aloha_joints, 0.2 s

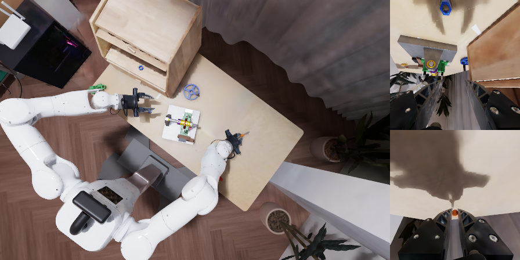R joints 10 -73 -82 -72 2 18 15, 604 -348 42, 62 -32 -72, 47 88 1, 11. L joints -19 -21 53 -108 102 4 10, 460 154 164, 54 -65 -53, 77 63 0, 46. Camera 429 -148 1280, 4 3 -100, 58 -81 0
[-0.329, -0.372, 0.925, -1.893, 1.782, 0.077, 0.176, 0.54, 0.181, -1.277, -1.437, -1.262, 0.041, 0.319, 0.265, 0.13]

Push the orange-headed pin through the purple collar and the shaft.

[-0.329, -0.372, 0.925, -1.893, 1.782, 0.077, 0.176, 0.55, 0.340, -1.255, -1.390, -1.380, 0.118, 0.232, 0.332, 0.00]
